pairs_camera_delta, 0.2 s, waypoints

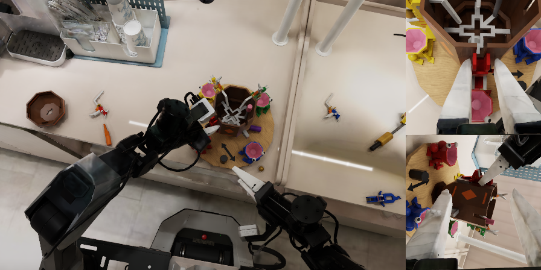R 87 100 742, -65 -52 55, -27 -52 -81, 59. L 22 -31 817, 65 -23 73, 56 79 -25, 26. Camera 935, 0 -28 -96

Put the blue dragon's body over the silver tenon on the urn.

R: position x=+62 y=+10 z=+17 rotation rx=-6.5 ry=+11.2 rz=+7.1 grip=-22 | L: position x=-38 y=+5 z=-28 rotation rx=+0.5 ry=-0.1 rz=-3.1 grip=+14
